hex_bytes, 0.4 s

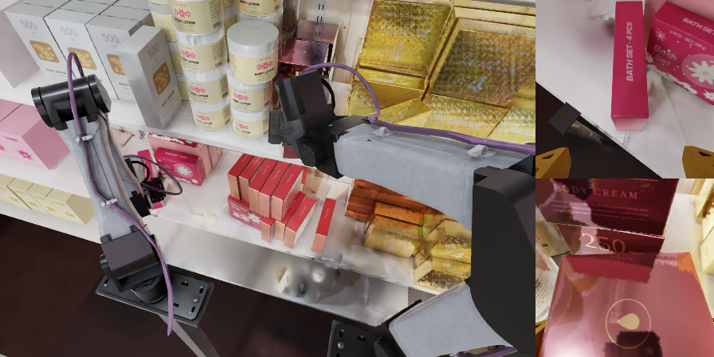R 80 435 483, 8 55 83, 100 -1 -9, 93. L -358 724 537, -25 66 71, 94 1 33, 67. Camera 498, 0 78 62, 100 0 0

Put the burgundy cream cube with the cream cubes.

83C81E676800800800000800800800800800800441
